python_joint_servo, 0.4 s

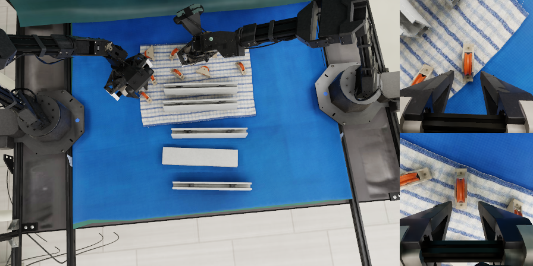R joints -15 30 3 -25 47 69, 192 -8 20, 36 11 -93, 36 -93 3, 33. L joints 31 1 48 -37 41 106, 74 187 29, -30 -27 -92, -67 74 0, 33. Camera -284 25 959, 21 -1 -98, -10 -100 -1
right.servo_j([-0.254, 0.528, 0.053, -0.442, 0.828, 1.201])
right.gripper.move(0.033)
left.servo_j([0.534, 0.023, 0.842, -0.647, 0.722, 1.858])
left.gripper.move(0.033)

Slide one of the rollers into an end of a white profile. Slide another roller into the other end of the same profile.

right.servo_j([-0.258, 0.518, 0.041, -0.457, 0.809, 1.219])
right.gripper.move(0.028)
left.servo_j([0.536, 0.061, 0.855, -0.683, 0.686, 1.896])
left.gripper.move(0.028)
